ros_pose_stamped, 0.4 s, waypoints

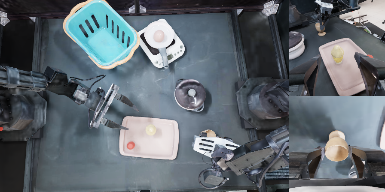R -119 -239 50, 24 -7 -97, 27 96 0, 45. L -44 41 113, -49 -85 -18, -86 50 -3, 64. Camera -94 4 739, 20 -2 -98, -4 -100 1
right_pose: {position: {x: -0.1187, y: -0.2388, z: 0.0503}, orientation: {x: 0.134, y: 0.983, z: -0.019, w: 0.126}}
right_gripper: {position: 0.0448}
left_pose: {position: {x: -0.0439, y: 0.0408, z: 0.1132}, orientation: {x: 0.374, y: -0.671, z: 0.329, w: 0.550}}
left_gripper: {position: 0.0638}

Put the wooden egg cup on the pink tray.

right_pose: {position: {x: -0.1237, y: -0.2194, z: 0.0977}, orientation: {x: 0.135, y: 0.985, z: 0.005, w: 0.106}}
right_gripper: {position: 0.0345}
left_gripper: {position: 0.0652}
